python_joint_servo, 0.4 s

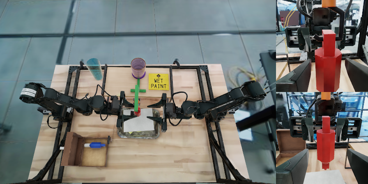R joints 14 76 31 43 16 0, -42 -55 248, 6 100 -1, 100 -6 0, 50. L joints -6 87 38 48 -1 -2, -39 14 247, -7 -100 0, -100 7 1, 44. Camera -300 -7 1038, 42 1 -91, 0 -100 -1
right.servo_j([0.240, 1.332, 0.541, 0.758, 0.278, 0.002])
right.gripper.move(0.050)
left.servo_j([-0.103, 1.513, 0.657, 0.836, -0.011, -0.027])
left.gripper.move(0.044)

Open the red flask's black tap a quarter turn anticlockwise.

left.servo_j([-0.103, 1.404, 0.587, 0.769, -0.010, -0.030])
left.gripper.move(0.046)
